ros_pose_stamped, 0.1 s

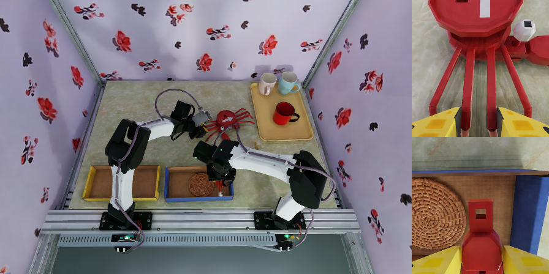R 153 -65 86, 9 -1 -100, 3 -100 2, 33. L 412 -4 44, 31 -67 -67, -92 -40 -3, 28. Camera -174 2 949, 51 -1 -86, -1 -100 1
right_pose: {position: {x: 0.1526, y: -0.0647, z: 0.0864}, orientation: {x: 0.999, y: 0.018, z: 0.043, w: 0.007}}
right_gripper: {position: 0.0331}
left_pose: {position: {x: 0.4116, y: -0.0036, z: 0.0437}, orientation: {x: 0.761, y: -0.508, z: 0.344, w: 0.212}}
left_gripper: {position: 0.0284}

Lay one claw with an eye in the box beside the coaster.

right_pose: {position: {x: 0.1616, y: -0.0672, z: 0.0797}, orientation: {x: 0.999, y: 0.015, z: 0.049, w: 0.002}}
right_gripper: {position: 0.0264}
left_pose: {position: {x: 0.4153, y: 0.0048, z: 0.0312}, orientation: {x: 0.791, y: -0.479, z: 0.327, w: 0.196}}
left_gripper: {position: 0.0177}
